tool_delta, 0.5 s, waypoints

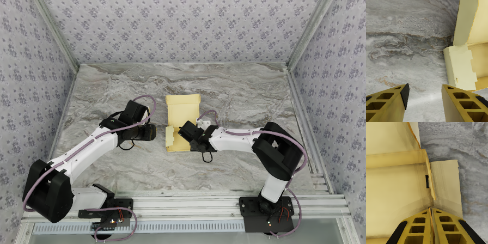R 81 918 448, 4 89 46, 100 -2 -5, 1. L -147 828 453, 23 87 44, 97 -18 -15, 39. Camera 942, 0 86 52, 100 0 0

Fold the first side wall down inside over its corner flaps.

R532497508506502492499 L500500500501500500501
